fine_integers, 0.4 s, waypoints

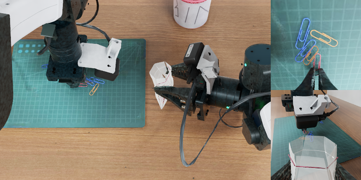R 369 -16 70, 32 93 -19, 94 -33 -2, 48. L 394 169 22, -5 1 -100, -100 0 5, 7. Camera -22 7 715, 50 5 -87, 4 -100 -3
36866,-1644,7019,-16183,-11232,-13168,4767,39446,16937,2173,22018,-21971,-701,667

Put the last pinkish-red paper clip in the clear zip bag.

36853,-1639,7028,-16172,-11237,-13166,4276,39735,16920,4997,22467,-22182,216,264
